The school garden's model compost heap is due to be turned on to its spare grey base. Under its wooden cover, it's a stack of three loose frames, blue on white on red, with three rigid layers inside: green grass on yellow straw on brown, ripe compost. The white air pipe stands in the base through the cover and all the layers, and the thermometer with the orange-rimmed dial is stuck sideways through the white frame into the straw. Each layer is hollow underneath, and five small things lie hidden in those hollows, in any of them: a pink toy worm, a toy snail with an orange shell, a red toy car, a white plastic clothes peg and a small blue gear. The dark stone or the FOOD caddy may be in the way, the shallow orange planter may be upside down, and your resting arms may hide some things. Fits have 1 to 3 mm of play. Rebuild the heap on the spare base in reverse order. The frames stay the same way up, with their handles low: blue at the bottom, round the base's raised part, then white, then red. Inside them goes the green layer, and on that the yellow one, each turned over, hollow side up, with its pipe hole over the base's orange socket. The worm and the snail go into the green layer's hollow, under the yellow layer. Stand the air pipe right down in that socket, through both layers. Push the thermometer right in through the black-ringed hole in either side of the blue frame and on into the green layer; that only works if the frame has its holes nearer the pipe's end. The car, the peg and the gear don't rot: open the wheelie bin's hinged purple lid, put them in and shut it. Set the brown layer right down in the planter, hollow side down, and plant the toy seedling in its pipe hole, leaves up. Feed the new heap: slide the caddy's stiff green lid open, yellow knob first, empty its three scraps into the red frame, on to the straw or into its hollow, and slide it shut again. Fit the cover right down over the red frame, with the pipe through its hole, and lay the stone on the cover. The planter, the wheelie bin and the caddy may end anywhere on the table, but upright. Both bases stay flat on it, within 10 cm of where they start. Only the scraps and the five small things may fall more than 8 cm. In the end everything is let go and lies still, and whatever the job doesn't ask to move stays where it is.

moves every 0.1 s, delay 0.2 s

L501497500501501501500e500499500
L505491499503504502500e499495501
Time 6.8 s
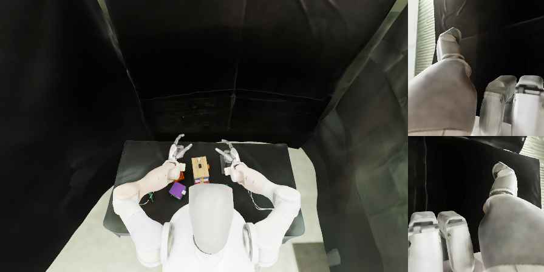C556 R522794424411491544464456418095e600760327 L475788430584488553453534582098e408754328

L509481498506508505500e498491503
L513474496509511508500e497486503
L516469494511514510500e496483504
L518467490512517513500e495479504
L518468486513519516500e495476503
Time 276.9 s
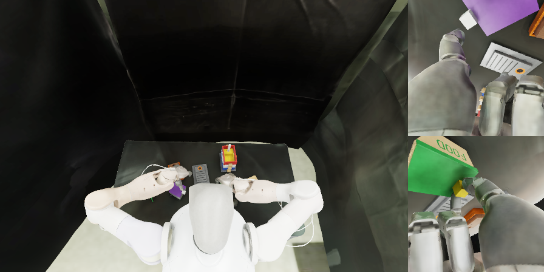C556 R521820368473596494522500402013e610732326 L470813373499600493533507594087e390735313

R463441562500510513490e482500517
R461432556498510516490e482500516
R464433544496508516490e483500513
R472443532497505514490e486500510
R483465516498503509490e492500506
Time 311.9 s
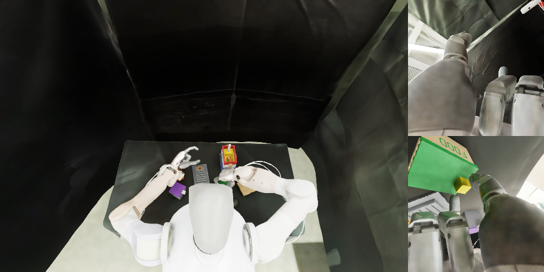C556 R526824369480596480572501431031e610736326 L491789406598510514485501599068e405772309

R500478501
R500476500
R500486501
R500496501
hold
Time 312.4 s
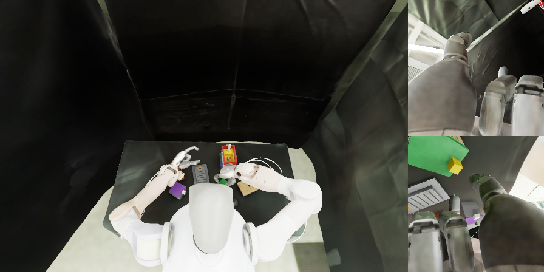C556 R526815369480596481572501431031e612733324 L491789406598510514485501599068e405772309

hold
L499499501e500500500
L499498501499499498500e500501499
L498497501498498496500e500502498
L496495502497497494500e501503497
L493494503497497492500e501503496
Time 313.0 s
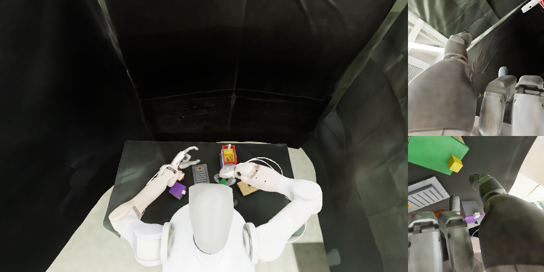C556 R526814369480596481572501431031e612732324 L490788406599507515484503599068e405773309

L492494503496496490500e501504495
L490492504494495489500e501505494
L488492504493494487500e501505493
L486493505493494485500e501505492
L483493505493493484500e502506491
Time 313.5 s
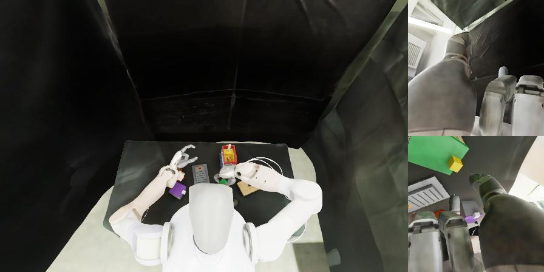C556 R526814369480596481572501431031e612732324 L485784408597490524478517596068e405775306

L480493505492492483500e501506489
L478495505491492482500e501506488
L475497505490492481500e501507487
L472500504490491480500e501507486
L469503503489491479500e501506486
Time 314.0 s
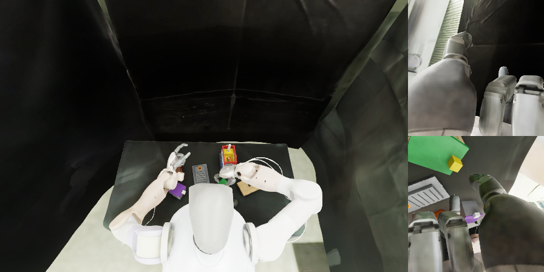C556 R526814369480596481572501431031e612732324 L473781412584465541475541587068e406778300

L467505502489491479500e501506484
L466509501488490478500e502506484
L465512499487490477500e502506483
L464515497488490477500e502505482
L464519494488490476500e502505482
